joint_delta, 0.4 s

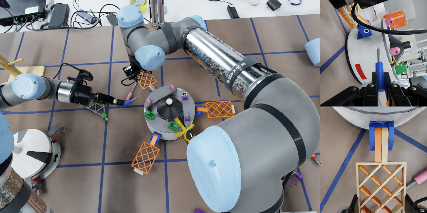R joints 115 -42 60 -108 -90 174, 660 77 67, 0 0 -100, -51 86 0, 66. L joints -73 -122 -104 -105 30 82, 520 158 105, -16 -96 -25, -33 -19 92, 13. Camera 171 -8 803, 42 2 -91, -4 -100 -4

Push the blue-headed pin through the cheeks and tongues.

R500500500500500500460 L454456520571463443487
